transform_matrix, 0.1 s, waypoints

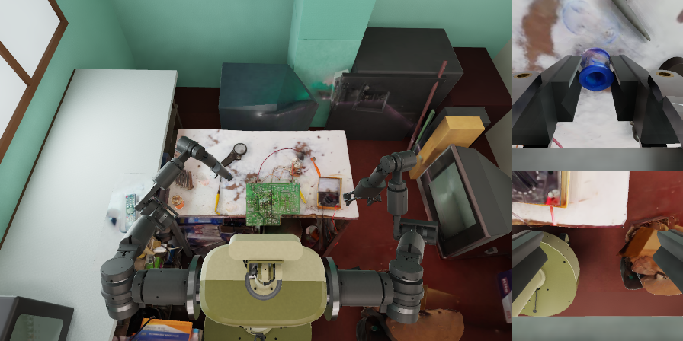R 399 -423 136, 0 0 -100, 0 -100 0, 78. L 587 153 37, 22 -27 -94, 76 65 0, 22. Camera -141 26 1375, 49 -1 -87, 1 -100 1
right matrix: 1.000 0.001 0.005 0.399 0.001 -1.000 0.003 -0.423 0.005 -0.003 -1.000 0.136; gripper: 0.078
left matrix: -0.607 0.763 0.220 0.587 0.716 0.646 -0.266 0.153 -0.345 -0.003 -0.939 0.037; gripper: 0.022

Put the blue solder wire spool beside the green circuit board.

left matrix: -0.609 0.763 0.215 0.589 0.717 0.646 -0.263 0.154 -0.340 -0.006 -0.940 0.067; gripper: 0.000
